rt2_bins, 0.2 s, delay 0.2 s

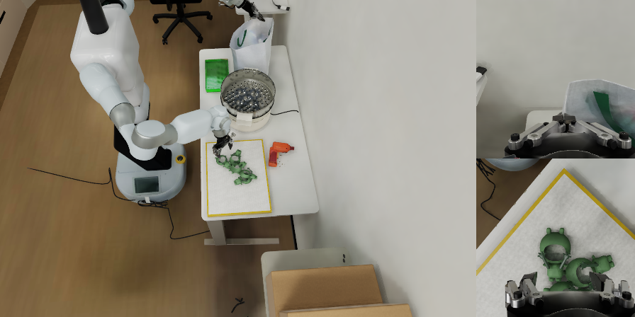R 455 -319 118, 4 -5 -100, 77 64 0, 75. L 730 433 301, 73 1 -68, -1 -100 -4, 3. Camera 469 -1011 1415, 4 45 -89, 100 -8 0

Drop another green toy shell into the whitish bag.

0 123 131 123 131 126 128 46 128 128 128 128 128 128 255
